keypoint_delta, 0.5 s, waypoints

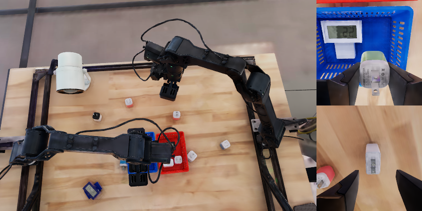R 58 848 390, 2 100 -1, 29 0 96, 42. L -75 850 97, -3 100 -1, 8 -1 -100, 29. Camera 942, 0 94 33, 100 0 0

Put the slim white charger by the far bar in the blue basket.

R499534496499499497501499505 L487535500498500528503499471
